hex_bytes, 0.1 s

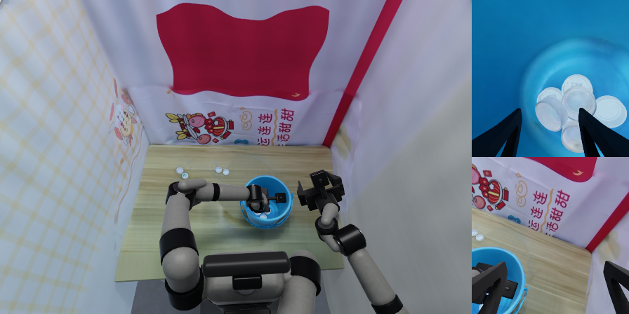R 249 750 399, -11 35 93, 93 -29 22, 89. L 122 1125 475, 25 94 23, 6 22 -97, 52. Camera 1179, 0 84 54, 100 1 0

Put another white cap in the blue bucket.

8008008008008008000238377D573980E7F77FD5F0
